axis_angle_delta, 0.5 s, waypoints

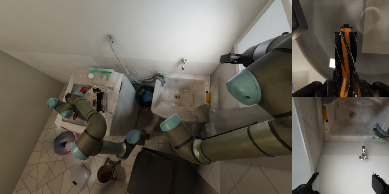R 405 -324 939, 53 -1 -85, 3 100 1, 87. L 156 851 411, -2 14 -99, -2 -99 -14, 26. Camera 51 -45 1375, 32 19 -93, 15 -98 -15

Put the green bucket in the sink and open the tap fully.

right position: 0.0 0.0 0.0; rotation: 0.04 -0.67 -0.74 0.1
left position: 0.0 0.0 -0.1; rotation: -0.39 -0.02 -0.92 0.3; gripper: 5.4
